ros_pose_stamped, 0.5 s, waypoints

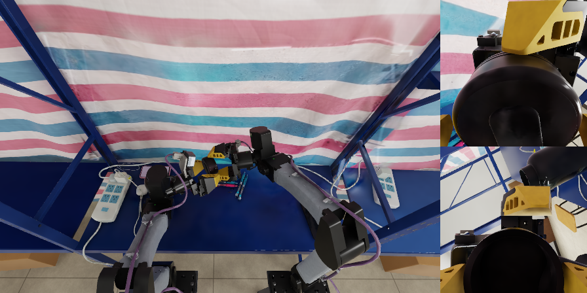R 318 76 287, -5 97 -22, -39 -22 -90, 68. L 305 87 271, 48 -88 -2, -77 -44 46, 93. Camera -71 71 876, 62 -2 -78, 0 -100 3
right_pose: {position: {x: 0.3179, y: 0.0759, z: 0.2872}, orientation: {x: -0.769, y: 0.138, z: 0.142, w: 0.608}}
right_gripper: {position: 0.0680}
left_pose: {position: {x: 0.3047, y: 0.0874, z: 0.2710}, orientation: {x: 0.685, y: -0.209, z: 0.500, w: 0.488}}
left_gripper: {position: 0.0930}

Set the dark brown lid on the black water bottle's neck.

right_gripper: {position: 0.0569}
left_pose: {position: {x: 0.3105, y: 0.0897, z: 0.2811}, orientation: {x: 0.678, y: -0.209, z: 0.518, w: 0.477}}
